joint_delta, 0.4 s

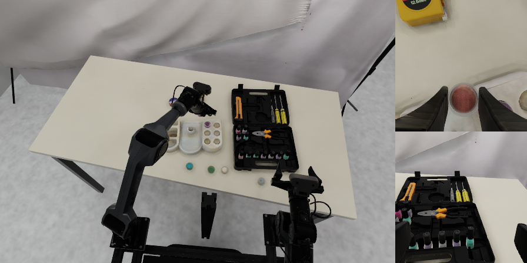R joints -6 -2 0 -2 23 1, 175 -314 188, 96 -19 -23, -19 -98 2, 100. L joints -24 136 -116 3 54 -8, 493 15 92, 33 -14 -93, -38 -93 0, 27. Camera -132 15 962, 51 1 -86, 0 -100 -2

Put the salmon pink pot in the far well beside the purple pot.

L443524438509564468495
